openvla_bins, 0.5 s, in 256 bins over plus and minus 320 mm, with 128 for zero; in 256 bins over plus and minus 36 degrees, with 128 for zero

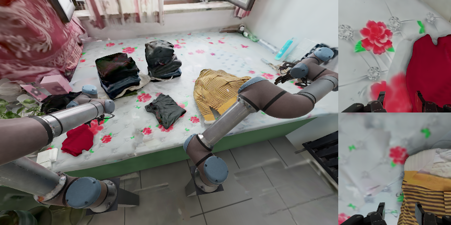R 861 -235 962, 7 27 96, -98 22 1, 51. L -550 89 902, -30 72 62, -77 21 -61, 50. Camera 844, 0 -61 -79

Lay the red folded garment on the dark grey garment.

128 128 128 128 128 128 148 127 130 127 128 128 128 148
